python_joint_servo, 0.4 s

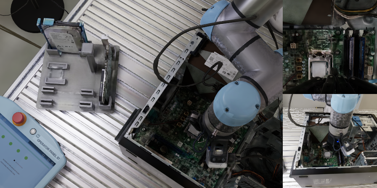R joints 68 -80 125 -135 -90 -20, 470 -52 41, 0 0 -100, 5 100 0, 0. Camera 710 -107 951, -26 -16 -95, -51 86 0
arm.servo_j([1.179, -1.390, 2.178, -2.364, -1.565, -0.356])
arm.gripper.move(0.000)

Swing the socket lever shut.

arm.servo_j([1.182, -1.377, 2.177, -2.375, -1.564, -0.353])
